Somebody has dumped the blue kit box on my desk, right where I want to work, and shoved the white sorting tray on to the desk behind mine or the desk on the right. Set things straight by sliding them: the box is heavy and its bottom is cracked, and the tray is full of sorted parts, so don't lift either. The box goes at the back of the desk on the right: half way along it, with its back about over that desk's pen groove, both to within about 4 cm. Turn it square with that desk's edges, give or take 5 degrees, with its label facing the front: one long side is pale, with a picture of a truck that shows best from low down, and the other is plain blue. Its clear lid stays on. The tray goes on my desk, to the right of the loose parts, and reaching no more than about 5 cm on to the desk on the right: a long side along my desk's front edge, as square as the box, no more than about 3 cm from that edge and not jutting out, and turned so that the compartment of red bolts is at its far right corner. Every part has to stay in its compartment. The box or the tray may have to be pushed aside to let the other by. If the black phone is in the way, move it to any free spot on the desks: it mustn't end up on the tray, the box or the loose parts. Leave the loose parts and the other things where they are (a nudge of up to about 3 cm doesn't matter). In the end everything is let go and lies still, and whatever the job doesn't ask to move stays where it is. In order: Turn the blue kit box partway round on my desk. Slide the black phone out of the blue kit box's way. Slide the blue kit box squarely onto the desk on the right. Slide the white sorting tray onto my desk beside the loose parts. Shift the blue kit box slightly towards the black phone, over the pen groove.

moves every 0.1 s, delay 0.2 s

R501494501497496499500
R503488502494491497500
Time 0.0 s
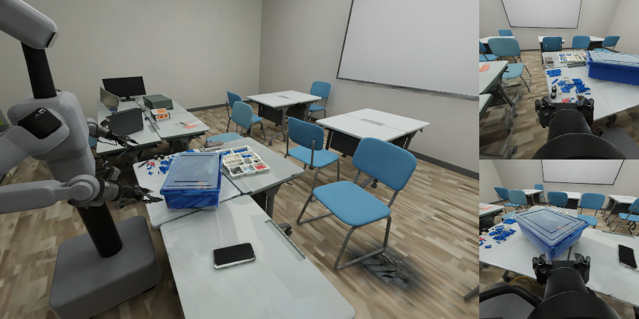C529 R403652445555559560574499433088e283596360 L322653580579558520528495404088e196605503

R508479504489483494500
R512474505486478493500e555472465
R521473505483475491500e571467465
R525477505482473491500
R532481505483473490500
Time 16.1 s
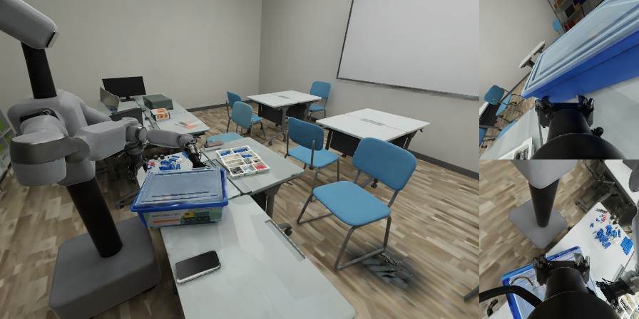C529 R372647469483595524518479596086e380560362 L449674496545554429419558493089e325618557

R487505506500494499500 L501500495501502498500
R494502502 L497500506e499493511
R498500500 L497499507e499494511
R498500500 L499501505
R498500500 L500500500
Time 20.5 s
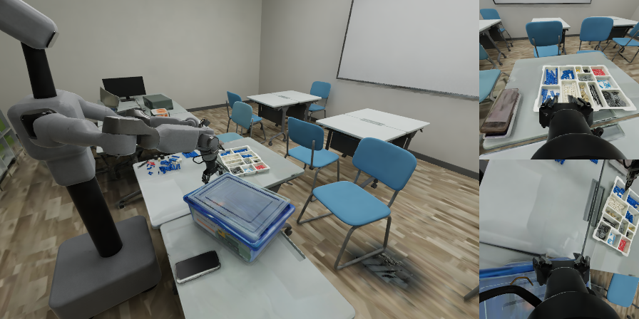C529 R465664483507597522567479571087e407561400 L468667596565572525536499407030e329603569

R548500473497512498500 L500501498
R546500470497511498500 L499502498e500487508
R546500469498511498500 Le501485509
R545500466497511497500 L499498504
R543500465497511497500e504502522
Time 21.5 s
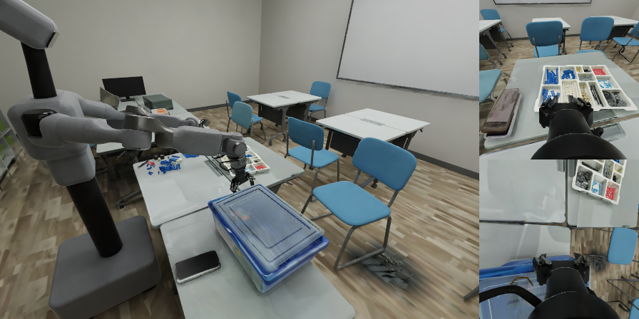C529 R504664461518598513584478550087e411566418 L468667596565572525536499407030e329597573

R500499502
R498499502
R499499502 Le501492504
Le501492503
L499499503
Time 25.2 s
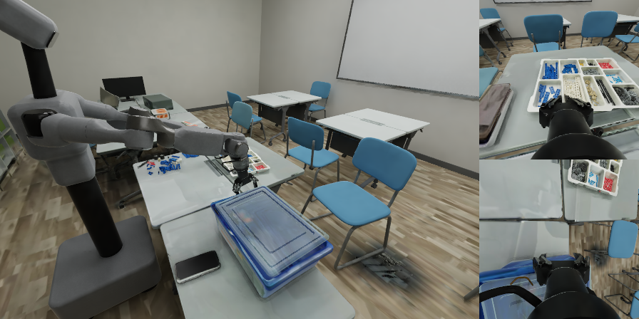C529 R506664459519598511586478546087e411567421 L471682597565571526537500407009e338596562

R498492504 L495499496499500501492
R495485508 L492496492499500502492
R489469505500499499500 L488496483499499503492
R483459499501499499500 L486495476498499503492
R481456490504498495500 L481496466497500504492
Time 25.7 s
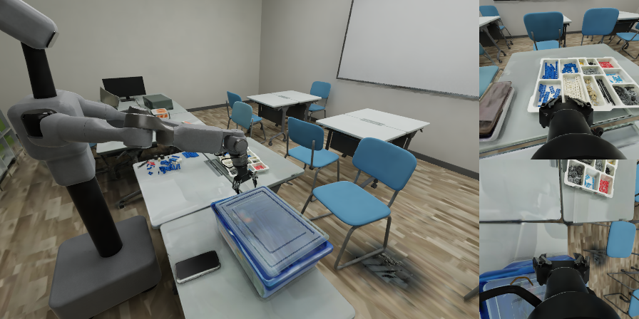C529 R505659460519598510586478546087e410564417 L468682596563573526538500407009e335597566

R480462484506496491500 L476496461497500504492
R476463474507496490500 L473496456497500504492
R472461472507496489500 L472497454497500504492
R471463466507497488494 L471496455496500504492e487500513
R470469462508497489494 L470497456496500504492e489497512
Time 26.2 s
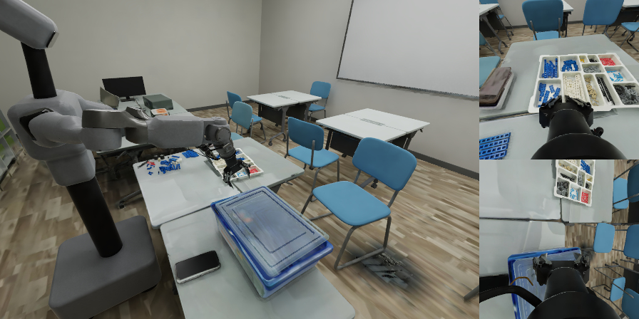C529 R498638449533593518581463545087e399554387 L455682581555579525541501409009e327600573

R470477455508497488492 L468497458498501505492
R472482452508497487495 L468497458498500504492
R472492449508498488494 L468497458497499503492
R475496447508499487500 L467497459497499503492
R477504443508500486495 L466497460498499503492
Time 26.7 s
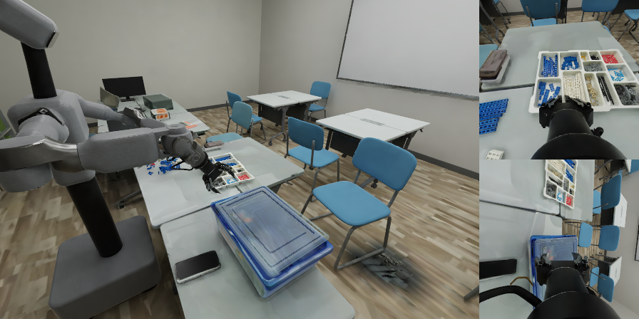C529 R485626424551580531568440541078e369562355 L439682561548585523542500409009e321602577

R478509443509500486500 L465497459498499503492e494503503
R482518444509500487495e441530491 L465498460497499503492e495502503
R487524445508501487500e452527497 L464498462498500503492
R494528450509502487494 L463498463498499503492
R498531452509503487495 L462498461498499502492
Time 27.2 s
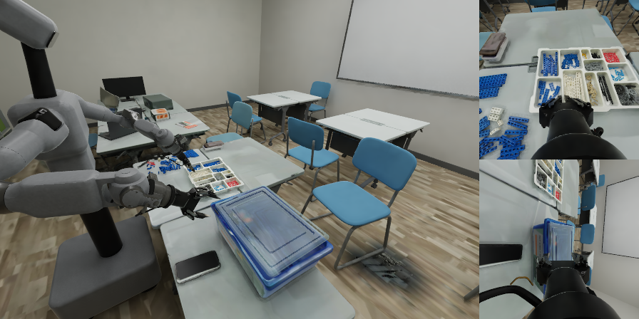C529 R475630395570558543549418531072e337577344 L421682542542588521545500411009e317606578

R505535460508503487500 L461498461498499502492
R511537466508503488500 L461499462498499502492
R517536477508503489500 L462499464499499502492e504499498
R521535482508504489500 L463499464499499502492e507495499
R518526490505503492500e527517510 L463498466
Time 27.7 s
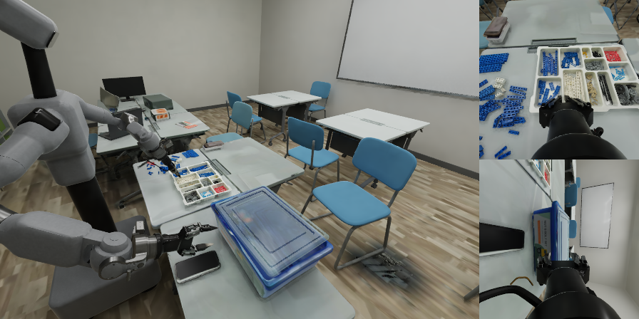C529 R478645377583531547526405516067e332588346 L402682526537591521549500413009e315609577

R514520493503502495500e522510508 L462498467499499501492
R508508497 L461498467499499502492e531462500
R501505497 L461498470e536459495
L466498476501500501492
L471498480
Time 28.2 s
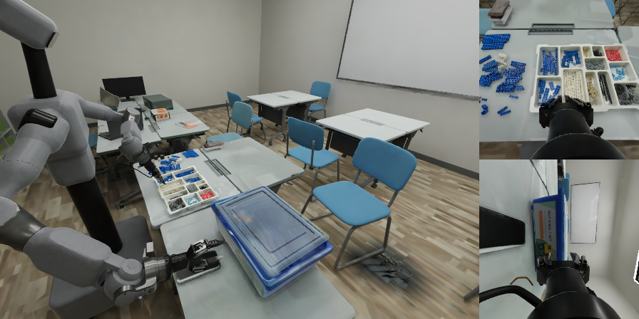C529 R485654374587518546516402508067e342596350 L383682509534592520553499415009e323601575

L479500485e521480489
Re504493498 L484501490e517482491
Re504493498 L491500497501500500521
R500502500 L495500500500500501521
L497500501500499501518
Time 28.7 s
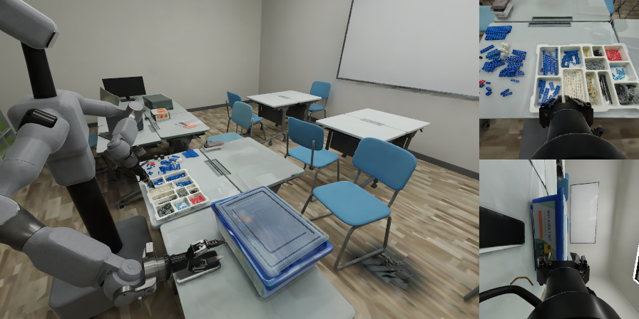C529 R485654374587517546516402507067e342595350 L373682500534592520553499415010e334591571

L499500502500499500505
L499500503
L499499502
L499499502
hold
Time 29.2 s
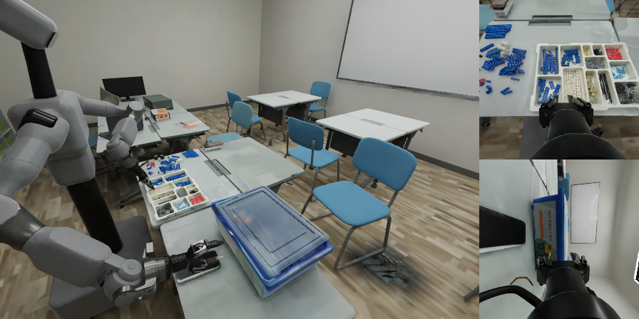C529 R484654374587518546516402508067e343594350 L372682500533592520553499415029e334590571

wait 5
R505501502 L499491499
R510501505 L498481499
R518502509 L497460500499501499509e512456503
R523503512 L495445502499502498509e510439507
R523503512 L495440513496505494540
R521502510 L490445522493506492538
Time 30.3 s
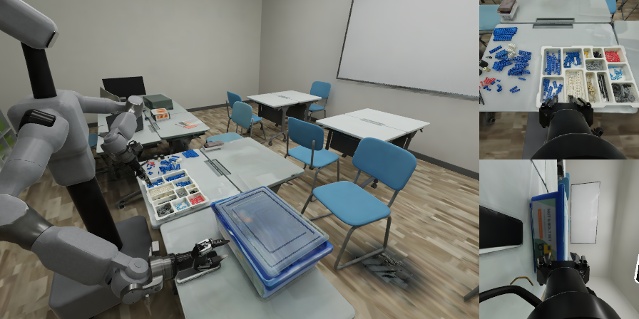C529 R489655376587518546516402508067e346596351 L369672501532593520554500416034e335581573

R517503508e517504508 L488461522494504494540e461462537
R514504508e515503507 L492473512496503496522e474465522
R510502505 L498486507499502498511
R508501504 L500495502
R504501503500500500460 Le502491498
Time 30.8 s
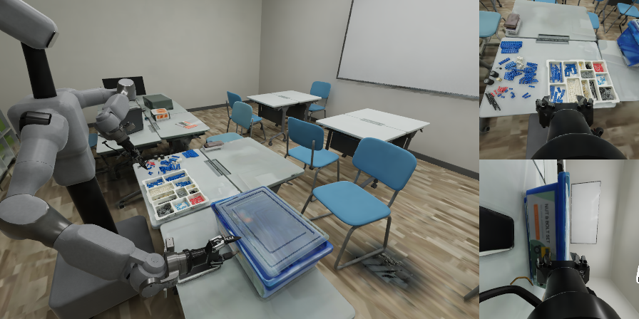C529 R498657381587518546516402508067e354600356 L365652509541591510548489413086e323561587

R501500503500499500460 Le503491498
R501498503501499500460
R498501501500499501469
R498500501500500501469
R498500501500500500469
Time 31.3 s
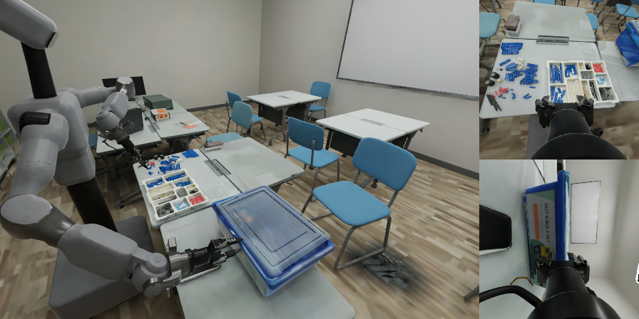C529 R500656381587517546516402508048e355600356 L365651509541591510547488413087e323558587

hold
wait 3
R498500500
R495500498
R490500494
R487500492501501500490
